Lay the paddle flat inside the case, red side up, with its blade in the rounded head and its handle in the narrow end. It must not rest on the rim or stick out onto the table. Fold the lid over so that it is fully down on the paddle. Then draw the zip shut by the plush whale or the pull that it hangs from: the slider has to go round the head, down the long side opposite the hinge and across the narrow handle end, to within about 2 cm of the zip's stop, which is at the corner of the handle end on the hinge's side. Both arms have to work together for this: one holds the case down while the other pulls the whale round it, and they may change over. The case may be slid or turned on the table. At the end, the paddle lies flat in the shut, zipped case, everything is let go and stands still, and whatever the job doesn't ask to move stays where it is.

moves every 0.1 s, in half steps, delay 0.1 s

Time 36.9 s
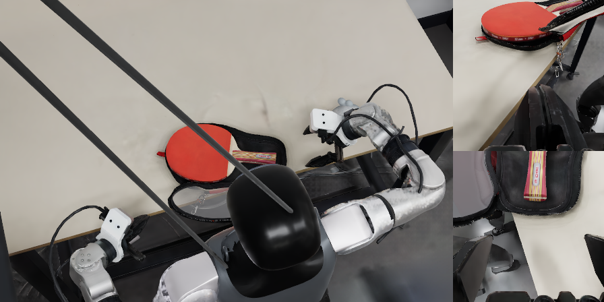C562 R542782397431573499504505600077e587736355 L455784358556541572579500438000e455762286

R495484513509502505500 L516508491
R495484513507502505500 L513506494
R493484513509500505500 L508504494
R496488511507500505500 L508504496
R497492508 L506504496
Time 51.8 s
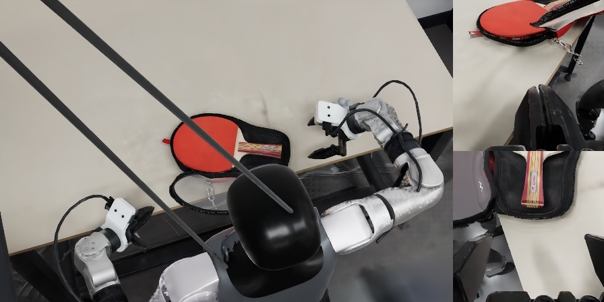C562 R544780401430571505509501600078e587737355 L457785363559541570577499436000e454763291

L513500500
L523500500
L550500503
L568500505
L569484516
L557468524
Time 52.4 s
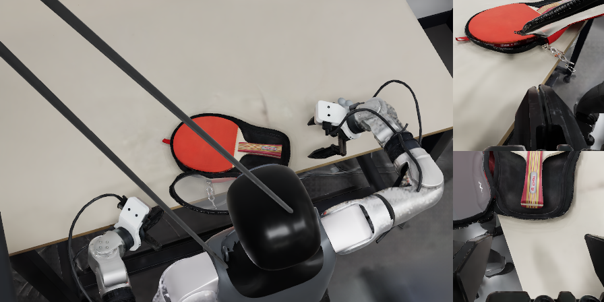C562 R544780402430571505509501600078e587737356 L465785364558541570577499436000e456764290

L534452542
L519440553
L510446563
L509460565496500494500
L506480549495500496500
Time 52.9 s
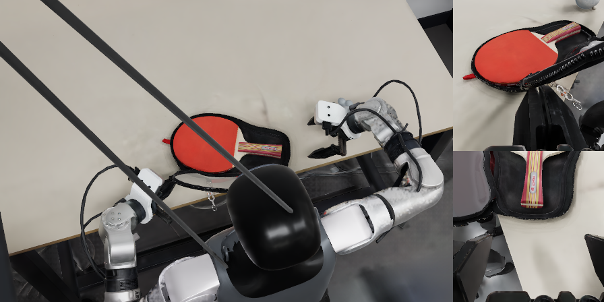C562 R544780402430571505509501600078e587737356 L470773376558541571577503436000e452764300

L503494552495500496500
L503496563495500496500
L501498558
L505516546494502500500
L506524544493504502500
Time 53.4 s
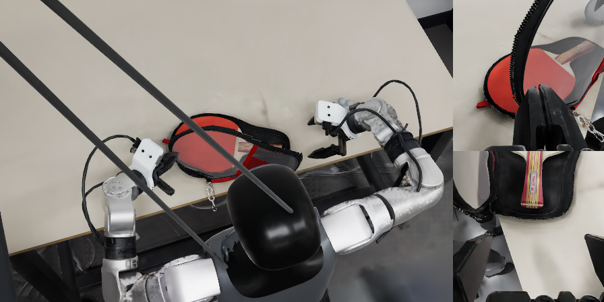C562 R544780402430571505509501600078e587737356 L471770389559541570576500435000e450763313

L517534512490512509500
L526546475485518514500
L524534468489516513500
L523522466492514510500
L519520464492512510500
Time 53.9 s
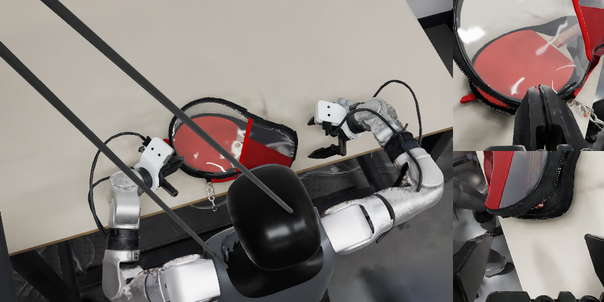C562 R544780402430571505509501600078e587737356 L474777388561550561571499429000e449762316

L518520462492514510500
L517514470495512509500
L513512475496508505500
L511508481497506503500
L508506484497506503500
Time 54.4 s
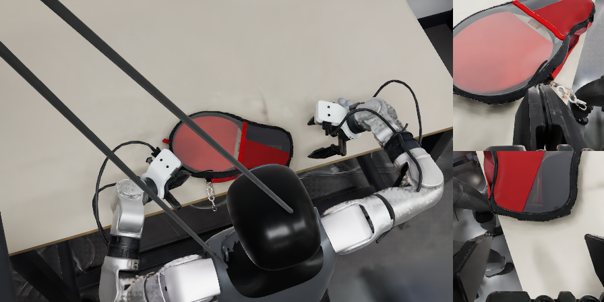C562 R544780402430571505509501600078e587737356 L477781381563557554565499424000e448762312

L507506486496506505500
L507508486496504505500
L507508486497504503500
L507508486497504503500
L503504492
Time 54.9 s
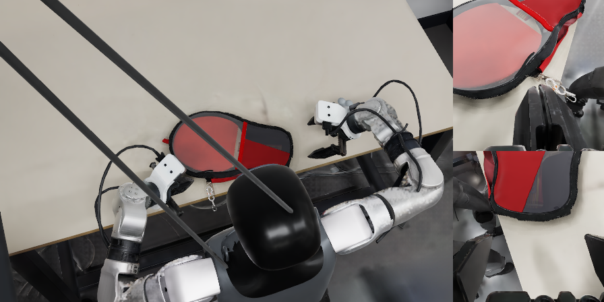C562 R544780402430571505509501600078e587737356 L478783378563560550563499422000e448761311

L503500497
hold
hold
hold
R483504500 L516508502
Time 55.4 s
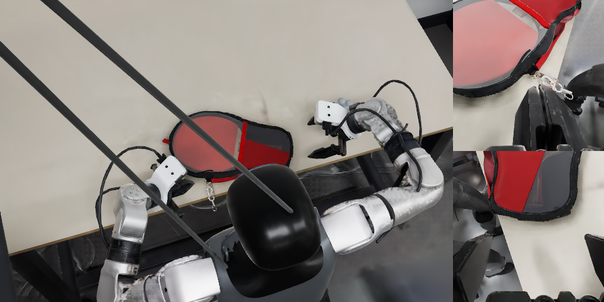C562 R544780402430571505509501600078e586737356 L479783377563560549562499421000e448761310

R467506503 L531514502
R442512501499498502500 L547526504
R428518500 L554534504499500502500
R428518500497498501500 L554536502
R427518502 L538534501
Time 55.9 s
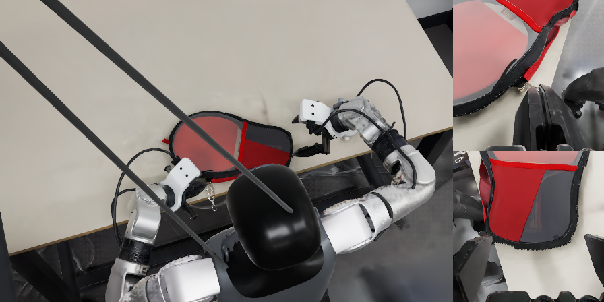C562 R534780403428569505508500600078e583740359 L487788378563560549562499421000e451764311

R425522501498500499500 L525534500
R420524499497498501500 L519534500499500502500
R446518498 L515524501
R448524498 L505522498
R442530503501500498500 L498526495
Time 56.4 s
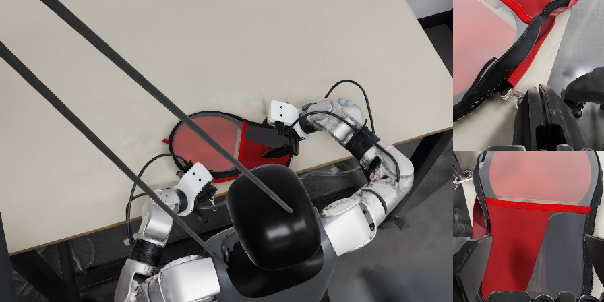C562 R518783404426567504507502600078e576745364 L491794378562562548562499422000e454767311

R449526501 L499520497
R478532503 L489514496
R493540502 L476514489
R498540499 L463512491
R510538497 L455512495495496502500
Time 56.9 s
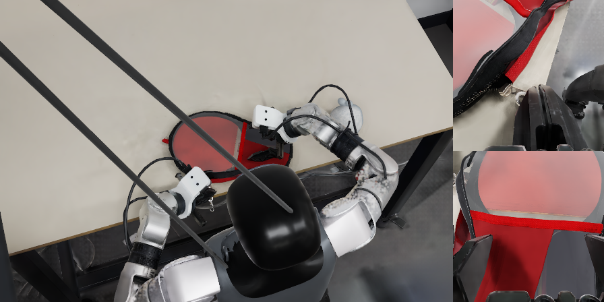C562 R511789404426567505507501600078e570749366 L490796377564560549560501420000e454767310

R515536493 L461498497494496500500
R519538490498500495500 L465486498494496500500
R519536490496502492500 L469470498494496498532
R517534489495502490500 L478460496499500497532
R517534489494502487500 L488454498502504494522
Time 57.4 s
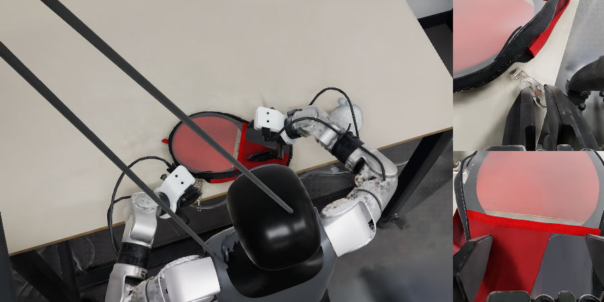C562 R510789405422562505505498600078e570750366 L481794377561563548562500421018e451764309

R519536490494502487500 L492460499502502494505
R517536489494502487500 L494470500502502494500
R519534490494504487500 L493474502
R519536490494504487500 L492476504
R517534489493504489500 L493478502501502496500
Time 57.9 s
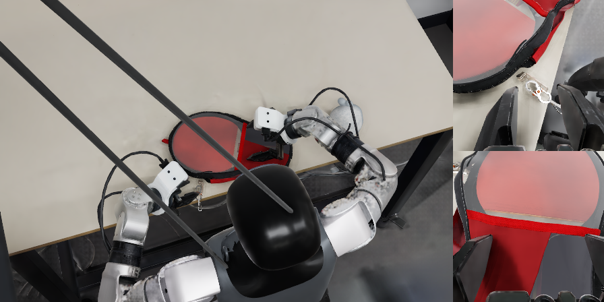C562 R510789405422562505505498600078e570750366 L479788376563562547560500420031e448762309

R519536490493504489500 L495480502
R519536490494504487500 L493480502504502495500
R517536489494504487500 L493482502
R517534489492504487500 L495486502
R519536490492504487500 L499492502
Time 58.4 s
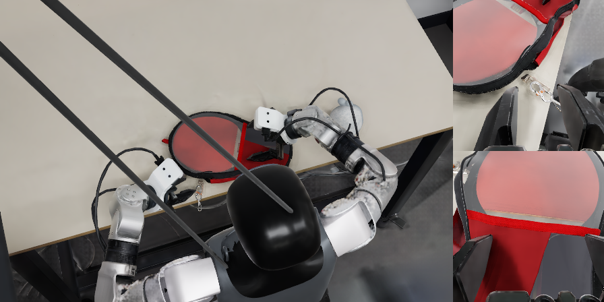C562 R510789405422562505505498600078e570750366 L477784376564560547559500419031e447760309

R519536490494504487500 L501494503
R519534490493502489500 L501494503
R517534489493502489500 L499494502
R517534489493502489500 L499496502
R519536490494504487500
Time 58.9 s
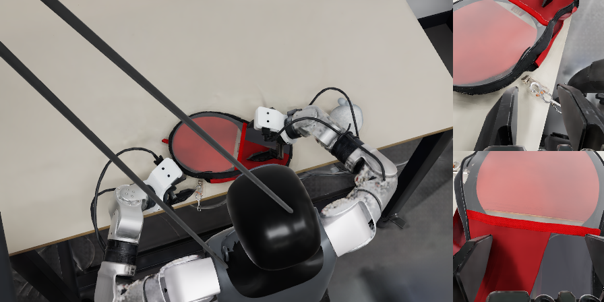C562 R510789405422562505505498600078e570750366 L477784376565560548559500419031e447760309

R517536489494504487500
R517534489494504487500
R519536490494504487500
R519536490494504487500
R519536490493504489500
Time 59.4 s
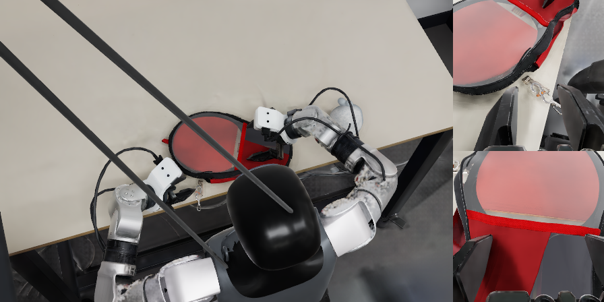C562 R510789405422563505505498600078e570750366 L477784376565559548559500419031e447761309

R519536490493504489500
R519534490493504489500 L503504499500490500500
R517534489494502487500 L505508498500480500500
R517534489494502487500 L508516494498458499500
R517534489494502487500 L510520495500442500500
R517534489494502487500 L513524492500428500500
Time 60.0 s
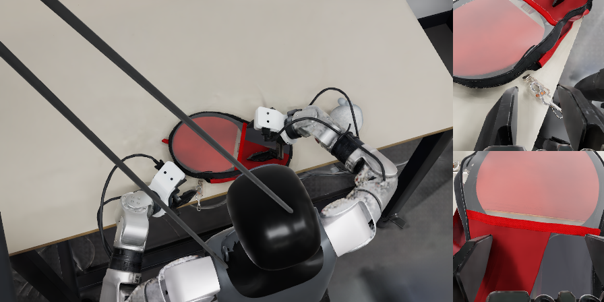C562 R510789405422562505505498600078e570750366 L478786376557559558572499430031e451764306

R517536489494502487500 L511526493499424502500
R517536489494502487500 L507528492498432506500
R517534489494502487500 L499534491497442509500
R519534490494504487500 L503536491497464508500
R517536489494504487500 L505536491499482504500
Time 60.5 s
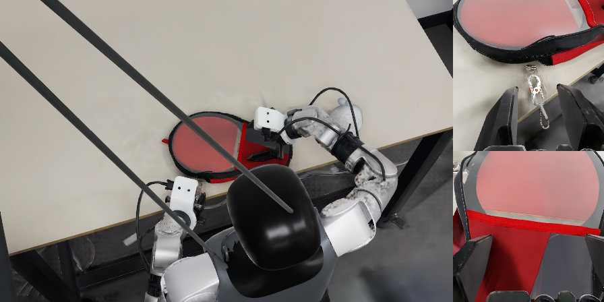C562 R510789405422562505505498600078e570750366 L480792374522559577597498474031e467773298

R517536489494504487500 L506534496
R519536490492504487500 L510532497
R519536490494504487500 L511524498499502502487
R519536490493504489500 L512516496499502502487
R519534490493502489500 L512514491497502501474
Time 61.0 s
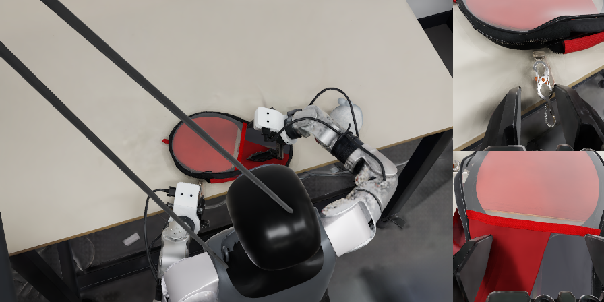C562 R510789405422563505505498600078e570750366 L479797375516558580598500480023e470773295

R519536490494504487500 L512514489496502499480
R517536489492504487500 L512514489494502498491
R517536489492504487500 L510514489494502500493
R519536490492504487500 L510514489494502500493
R517534489493502489500 L510512489494502500493
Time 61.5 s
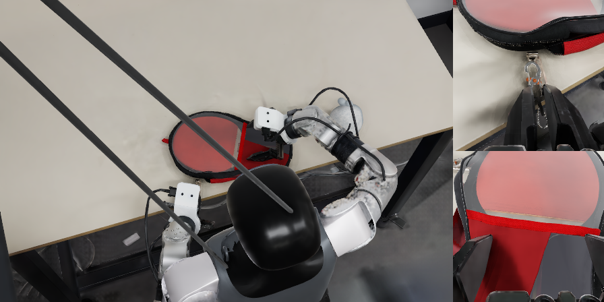C562 R510789405422563505505498600078e570750366 L480797375516557580598500480008e471773295

R517536489493502489500 L508512490
R517536489493502489500 L507510492
R517536489494504487500 L506508494
R517534489494504487500 L506506494
R517536489494504487500 L506506494
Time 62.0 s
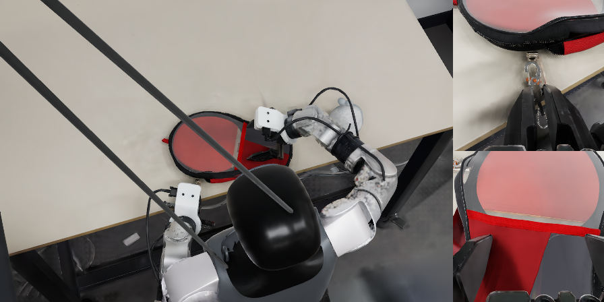C562 R510789405422562505505498600078e570750366 L480797375515557581598502481008e471773295

R519536490494504487500 L506506494
R519536490494504487500 L506508494
R519536490494504487500 L504506495
R519536490494504487500 L504506495
R519536490494504487500 L504506495
R519536490494504487500 L504506495
R519536490494504487500 L504506495
R519536490494504487500 L504506495
R519536490494504487500 L504506495
R519536490494504487500 L504506495
R519536490494504487500 L504506495
R519536490494504487500 L504506495
R519536490494504487500 L503502497
R519536490494504487500 L501496496494500500493
R519536490494504487500 L502484501487500500493
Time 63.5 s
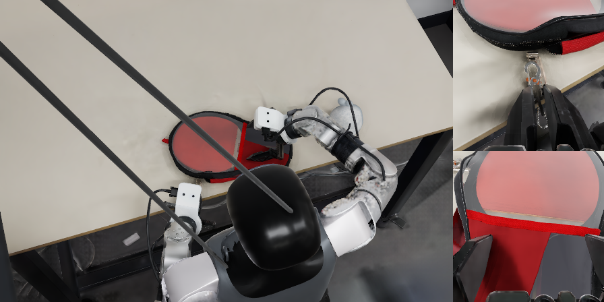C562 R510789405422562505505498600078e570750366 L480797375516558580598501480008e471773296

R519536490493504489500 L496474505484498503493
R519536490493504489500 L496466511482496504493
R519534490494504487500 L497460516483496505493
R517534489494504487500 L495462520490498505493
R519536490492504487500 L496462522499498504493
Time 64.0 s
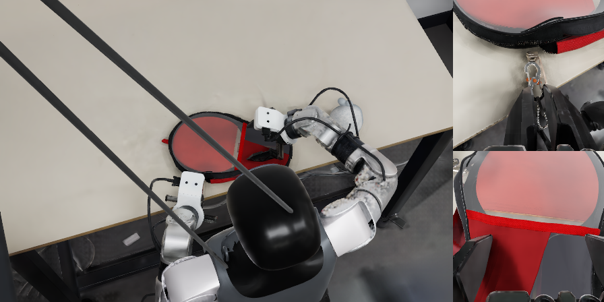C562 R510789405422562505505498600078e570750366 L481795374514573567598499480007e470775307

R518536491492504487500 L495468521508498503493
R519538490492504487500 L499468521511500500493
R519538488491504488500 L499470521511500500493
R517536489493504489500 L499470521511498500493e506500508
R517536489493504489500 L497470520513498500493e508502507
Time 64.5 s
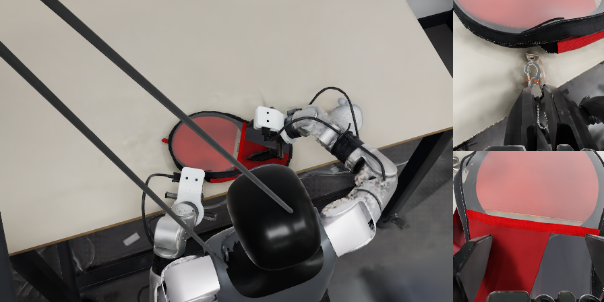C562 R510789405422562505505498600078e570750366 L481794375514575564598499480007e468774311

R519538488493504489500 L497470520513498500493e508502507
R519538488492504487500 L495472520512498502493
R518540485492504487500 L497480514508500503493
R521544484490502486500 L501486509e508502501
R521546484490504486500 L502494505e513504498
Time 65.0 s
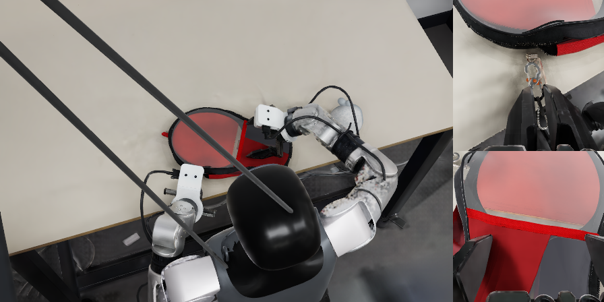C562 R510787406421561506505496600078e570750366 L480791376513573567598501480007e468774312

R519546481490502486500 L502496505e514506496
R519546481490502486500 L501496504e514504496
R519546481488502485500 Le510504495
R519546481488502485500 Le510504495
R519546481488502485500 Le510504495
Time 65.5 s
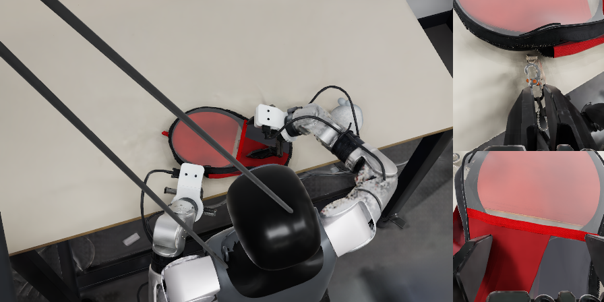C562 R510787406421561507505496600078e570750366 L481791377514572568598501480007e468774313

R519544481490502486500 Le510504495
R519544481490502486500 Le510504495
R519544481490502486500 Le510504495
R519544481490502486500 Le510504495
R519546481490502486500 L502498501498500499505
R519544481490502486500
R519544481490502486500 L503500503
R517538483489502488500 L499506502
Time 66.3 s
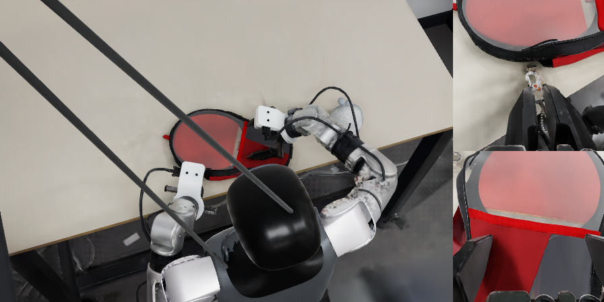C562 R510789406422562506505497600078e570750366 L481789378514570570598501480005e467773313

R516534484491502488500 L496518492491498501500
R515532486491502488500 L496518492493498502500
R515532486491502488500 L500500500500500500500
R516534484491502488500 L500500500
R515532486493502489500 L497504497
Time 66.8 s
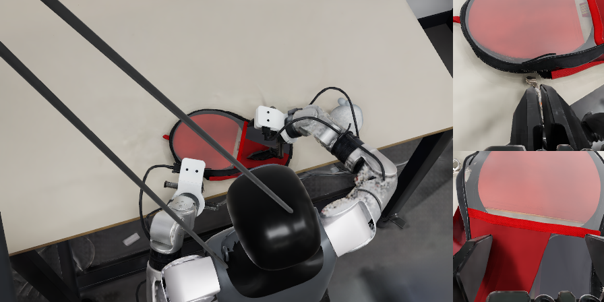C562 R510789406422562506506497600078e570750366 L481787380514568572598501480002e467773314

R515532486493502489500 L496512492
R516534484491502488500 L497514490493500502500
R516534484491502488500 L497514490493500502500
R515534486491502488500 L498516489493500502500
R515532486491502488500 L497514490494498500500
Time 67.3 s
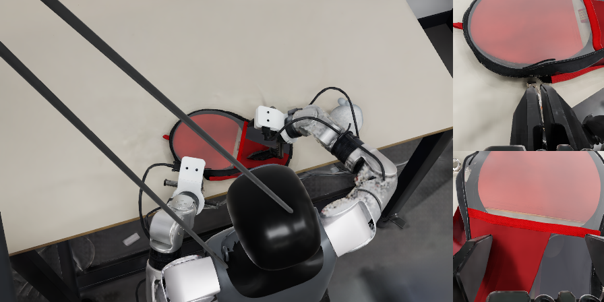C562 R510789406422563506506497600078e570750366 L481786380514567573598501480002e467773315

R516532484493502489500 L498512493
R514532484493500489500 L499506496
R515532486493502489500 L499504497
R515534486491502488500
R515532486491500490500
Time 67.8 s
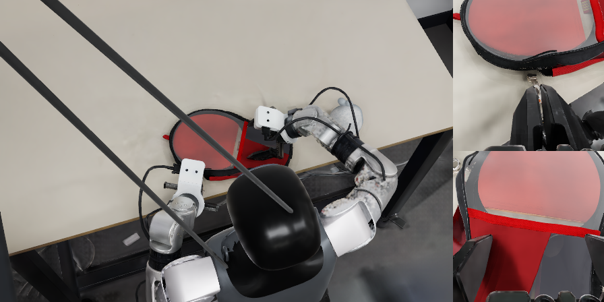C562 R510789406422563507506497600078e570750366 L481788379514569571598501480002e467773314

R516532484491500490500
R515532486493502489500
R515532486493502489500
R515532486493502489500
R515534486491502488500 L501502498506498500514
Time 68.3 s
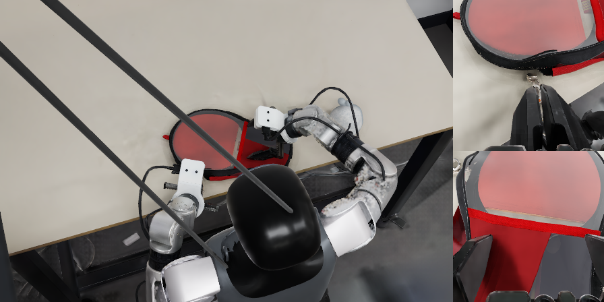C562 R510789406422563506506497600078e570750366 L481788379514569571598501480002e467773313

R516534484491502488500 L499502496513496500505
R516534484491502488500 L502502494528494499504
R516532484493502489500 L499498496540490499500
R515534486491502488500 L504494495554488498511
R515532486491502488500 L506490496560486498508
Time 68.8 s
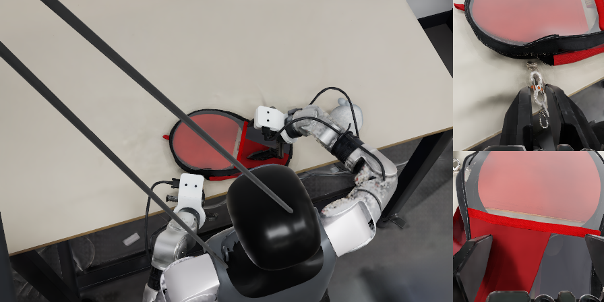C562 R510789406422563507506497600078e570750366 L481792376511559580599501486013e466772300

R516534484491502488500 L506488496564486499511
R514532484493500491500 L505490493563488501508
R515532486493500491500 L506494489557488501510
R515532486491502488500 L507496486553490500506
R515532486491502488500 L509498486540494499500
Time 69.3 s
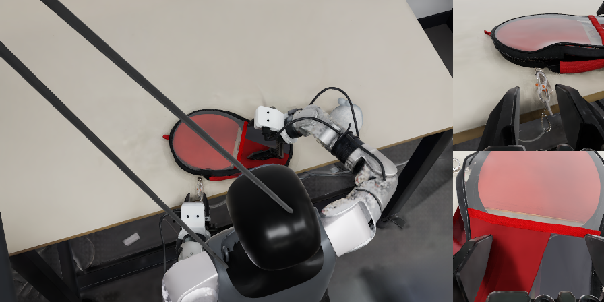C562 R510789406422562507506497600078e570750366 L480792374499521598600501501029e472770286

R515532486491502488500 L507500486529496502500
R515532486493502489500 L510498491516500502500
R515532486493502489500 L510498495508502503500
R514532484493502491500 L511498498
R515534486491502488500 L510498497
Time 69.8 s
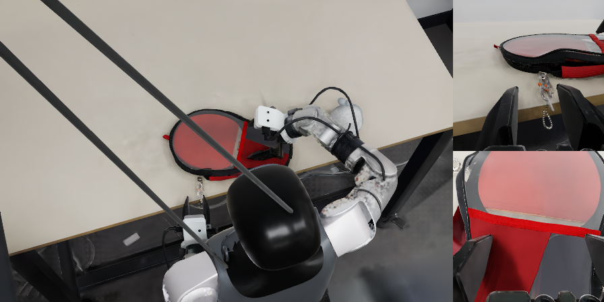C562 R510789406422563507506497600078e570750366 L480793373495505600600500505031e476771287

R515532486491502488500 L510498497
R516534484491502488500 L510498497
R514532484493500491500 L509498499
R515532486493500491500 L507498498
R515532486491502488500 L503498499
